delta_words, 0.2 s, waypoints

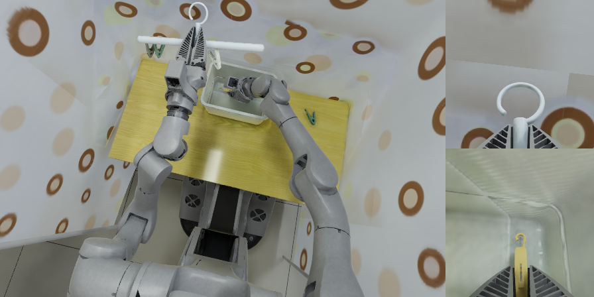R 32 1033 510, -35 85 38, 25 -31 92, 13. L -74 620 484, 18 -1 98, 98 -11 -18, 14. Camera 1087, 0 97 23, 100 0 0

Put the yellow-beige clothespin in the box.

R down 1 near 1 tipaway 0 close 1 L right 0 tipaway 0 close 14
